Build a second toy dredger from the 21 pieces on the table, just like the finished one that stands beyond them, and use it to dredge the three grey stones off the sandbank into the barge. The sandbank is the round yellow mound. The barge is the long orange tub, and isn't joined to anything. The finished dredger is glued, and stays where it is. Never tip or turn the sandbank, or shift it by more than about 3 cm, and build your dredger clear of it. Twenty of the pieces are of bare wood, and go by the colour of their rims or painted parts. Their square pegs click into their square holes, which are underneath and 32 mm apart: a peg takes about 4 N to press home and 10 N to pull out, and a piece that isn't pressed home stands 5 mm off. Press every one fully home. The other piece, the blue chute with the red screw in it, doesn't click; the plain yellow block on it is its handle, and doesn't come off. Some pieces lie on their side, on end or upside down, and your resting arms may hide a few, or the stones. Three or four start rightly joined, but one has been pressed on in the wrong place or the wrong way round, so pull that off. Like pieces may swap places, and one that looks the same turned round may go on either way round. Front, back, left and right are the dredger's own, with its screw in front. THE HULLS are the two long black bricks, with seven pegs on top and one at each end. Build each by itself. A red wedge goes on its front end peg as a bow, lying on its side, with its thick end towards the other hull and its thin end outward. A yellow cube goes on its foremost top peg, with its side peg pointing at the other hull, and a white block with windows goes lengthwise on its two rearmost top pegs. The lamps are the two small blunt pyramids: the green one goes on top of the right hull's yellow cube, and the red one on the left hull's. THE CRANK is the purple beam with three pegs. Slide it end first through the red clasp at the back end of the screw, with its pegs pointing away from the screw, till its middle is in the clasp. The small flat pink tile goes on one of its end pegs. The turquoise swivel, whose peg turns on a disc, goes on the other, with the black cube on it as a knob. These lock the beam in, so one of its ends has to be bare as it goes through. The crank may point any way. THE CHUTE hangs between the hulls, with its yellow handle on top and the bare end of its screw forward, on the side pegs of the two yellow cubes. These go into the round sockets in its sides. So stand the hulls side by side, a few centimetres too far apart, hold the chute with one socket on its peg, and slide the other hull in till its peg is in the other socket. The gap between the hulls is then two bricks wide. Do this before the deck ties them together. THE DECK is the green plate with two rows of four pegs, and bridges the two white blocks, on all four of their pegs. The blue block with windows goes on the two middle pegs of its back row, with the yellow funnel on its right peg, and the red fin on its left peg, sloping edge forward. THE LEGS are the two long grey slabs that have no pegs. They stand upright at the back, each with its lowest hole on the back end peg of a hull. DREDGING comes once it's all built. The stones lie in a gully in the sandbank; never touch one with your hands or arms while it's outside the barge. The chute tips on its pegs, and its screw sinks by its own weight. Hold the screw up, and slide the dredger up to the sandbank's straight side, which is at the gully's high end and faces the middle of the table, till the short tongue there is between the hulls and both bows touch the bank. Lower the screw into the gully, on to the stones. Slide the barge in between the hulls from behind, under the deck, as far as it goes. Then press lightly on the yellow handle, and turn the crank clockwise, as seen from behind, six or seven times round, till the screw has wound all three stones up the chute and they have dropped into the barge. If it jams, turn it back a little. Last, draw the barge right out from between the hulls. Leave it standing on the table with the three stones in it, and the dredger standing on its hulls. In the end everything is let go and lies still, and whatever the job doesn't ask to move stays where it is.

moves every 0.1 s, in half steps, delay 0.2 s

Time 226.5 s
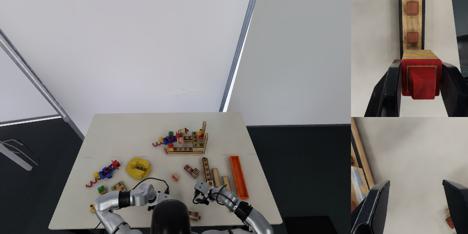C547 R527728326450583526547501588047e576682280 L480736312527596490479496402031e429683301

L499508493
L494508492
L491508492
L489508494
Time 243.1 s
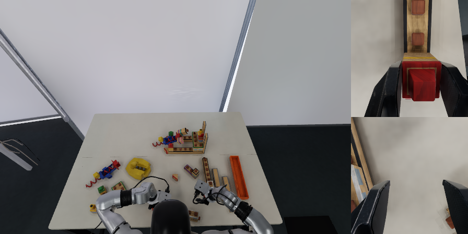C547 R527728326450583526547501588047e576682280 L481738314526596487478493403031e430685302

hold
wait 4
L500500497500500500517
L499500499500500500517
L503498500501500499512
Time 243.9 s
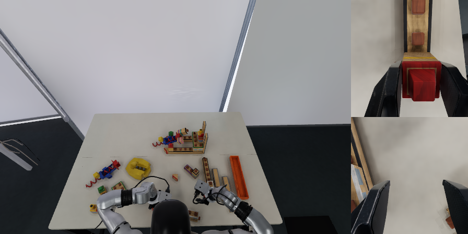C547 R527728326450583526547501588047e576682280 L480739314525596487479492403033e430685302

L503498503
L503498503
L503498503
L503498503
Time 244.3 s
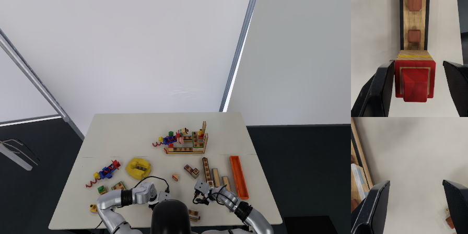C547 R527728326450583526547501588047e576682280 L480739314524596486479491403047e430685302

L497480503
L493464504
L490452504
L492452503
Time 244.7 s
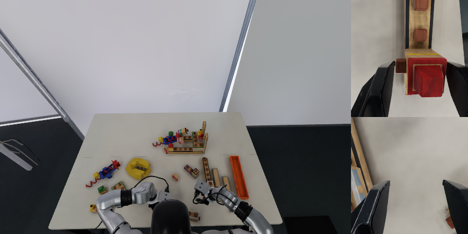C547 R527728326450583526547501588047e576682280 L480738314525596487480492402047e430684302

L497468500
L501484499
L504494499
L503496500
